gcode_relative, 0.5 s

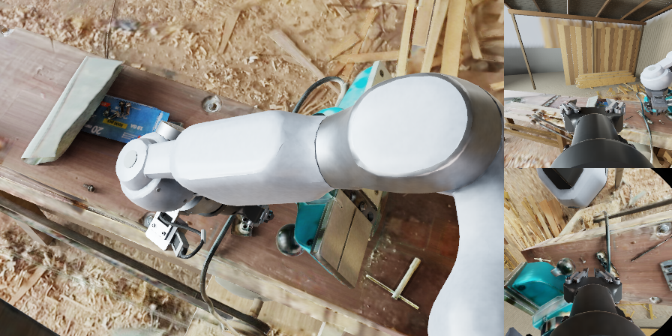R 481 -84 39, 13 -46 -88, 67 69 -26, 18. L 420 330 258, 93 -26 -25, -26 -96 0, 90. Camera 121 -26 941, 44 -4 -90, -10 -100 0

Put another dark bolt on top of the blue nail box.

T1 G91 G1 X-8.7 Y-3.7 Z-2.9 A2.9 B12.8 C16.6 S18.2
